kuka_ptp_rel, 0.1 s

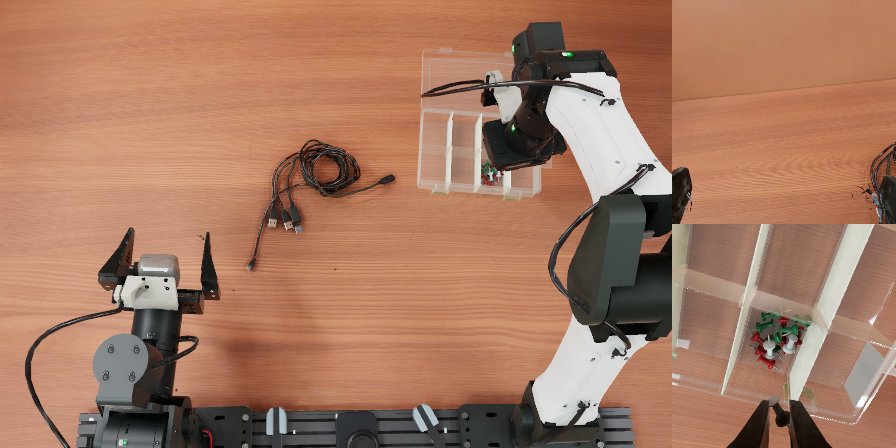R joints 2 116 91 -64 0 -9, 386 -239 81, 1 0 -100, 19 -98 1, 11. L joints -3 0 0 -5 0 7, 244 240 173, 100 -3 -9, -4 -99 -13, 93. Camera 43 19 881, 30 1 -96, -1 -100 -1

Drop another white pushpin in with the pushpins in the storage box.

R: PTP_REL {A1 0.05, A2 0.53, A3 -1.15, A4 1.82, A5 0.07, A6 -0.15}
R: GRIP(7.5)
